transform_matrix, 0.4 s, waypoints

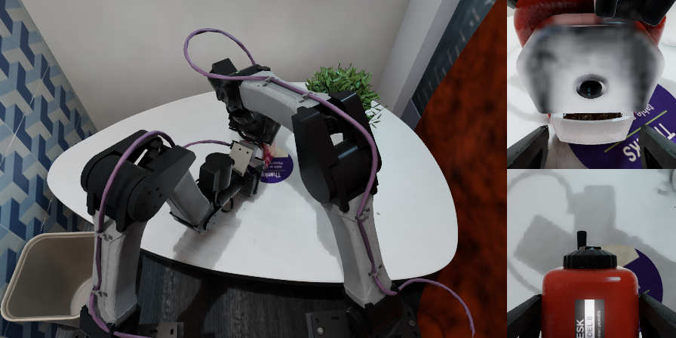R 454 -65 108, 40 -26 -88, -54 -84 0, 64. L 406 -35 40, 78 -52 -36, -56 -83 0, 61. Camera -107 -19 718, 59 -3 -81, -6 -100 -1
right matrix: 0.738 -0.541 0.403 0.454 -0.473 -0.841 -0.263 -0.065 0.481 0.003 -0.877 0.108; gripper: 0.064
left matrix: 0.296 -0.556 0.777 0.406 -0.197 -0.831 -0.519 -0.035 0.935 0.000 -0.356 0.040; gripper: 0.061

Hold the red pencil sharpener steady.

right matrix: 0.743 -0.541 0.395 0.452 -0.472 -0.841 -0.263 -0.065 0.474 0.009 -0.880 0.106; gripper: 0.058
left matrix: 0.302 -0.557 0.774 0.412 -0.205 -0.831 -0.518 -0.038 0.931 -0.002 -0.364 0.037; gripper: 0.060
